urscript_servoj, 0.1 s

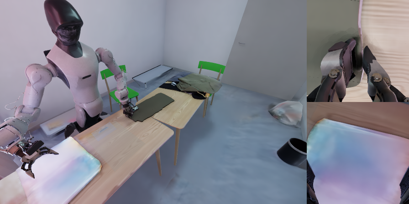R joints -87 -56 120 -98 -40 -39 60, 453 -446 202, 75 31 -58, 37 -93 -2, 121. L joints 82 -63 -57 -110 68 39 -78, 322 187 28, 25 1 -97, 3 -100 0, 9. Camera 1085 -354 854, -53 62 -59, 76 65 0
servoj([-1.5141, -0.9728, 2.0967, -1.7132, -0.6974, -0.6793, 1.0494]) # right
rq_move(0) # right
servoj([1.4291, -1.0930, -0.9999, -1.9266, 1.1879, 0.6743, -1.3663]) # left
rq_move(235) # left

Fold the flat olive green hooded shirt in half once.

servoj([1.4396, -1.0907, -1.0023, -1.9251, 1.1847, 0.6718, -1.3551]) # left
rq_move(255) # left
